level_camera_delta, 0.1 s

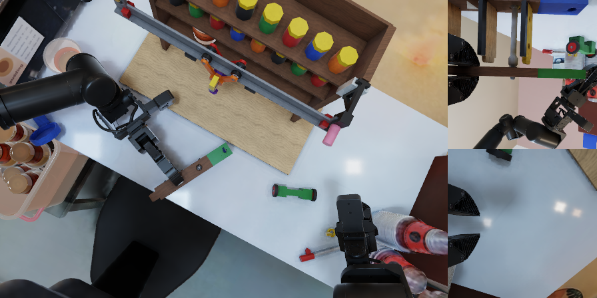R 422 761 -90, 43 81 40, 85 -51 11, 24. L -50 740 -14, 64 -1 -77, 0 -100 1, 12. Camera 840, 9 99 9, 100 -9 0

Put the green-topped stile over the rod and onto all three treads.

R500500500500500500501 L501506500500500500488
